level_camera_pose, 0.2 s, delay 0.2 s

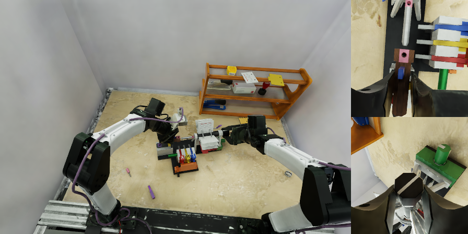R 263 709 460, -20 72 66, 12 69 -72, 38. L -5 705 418, 68 73 10, 24 -8 -97, 23. Camera 819, 1 79 62, 100 -2 0
R566677365480572566512569428038 L499676354568573510524492403023

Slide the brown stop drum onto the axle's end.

R565677364478572565512568428023 L500676355568573510523492403008
